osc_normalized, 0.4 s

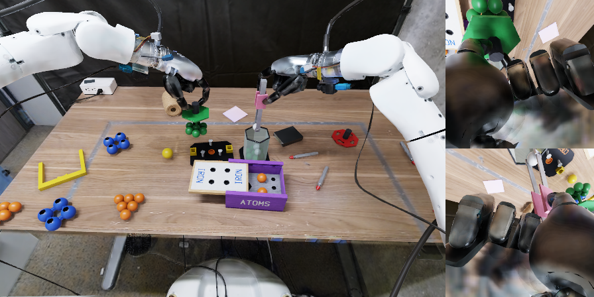R 572 -78 256, -8 52 -85, -98 -18 -2, 19, tips -19 -146 239, -19 -176 240, -3 -138 146, 20 -138 142, 36 -148 131. L 562 109 235, -11 -13 -99, 77 -63 0, 17, tips -27 154 226, -29 180 227, -6 148 137, 11 154 131, 27 162 117. Camera 30 23 631, 68 1 -73, 1 -100 -1

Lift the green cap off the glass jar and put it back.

[0.006, 0.005, -0.057, -0.001, 0.013, 0.056, 0.68, 0.000, 0.000, 0.000, 0.000, 0.000, 0.000, 0.000, 0.000, 0.000, 0.000, 0.000, 0.000, 0.000, 0.000, 0.000, 0.000, 0.000, 0.000, 0.000, 0.000, 0.000, 0.95, 0.000, 0.000, 0.000, 0.000, 0.000, 0.000, 0.000, 0.000, 0.000, 0.000, 0.000, 0.000, 0.000, 0.000, 0.000]
